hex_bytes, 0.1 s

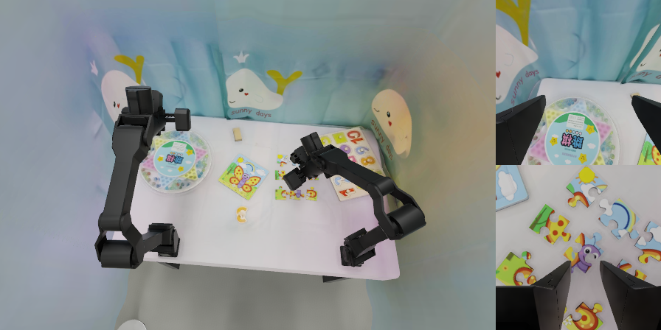R 207 901 426, -19 94 26, 82 1 58, 29. L -251 653 512, 1 62 78, 100 1 -2, 86. Camera 953, 1 89 46, 100 -1 0

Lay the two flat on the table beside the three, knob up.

76195B7CE77D7FE967ABA800800800800800800000
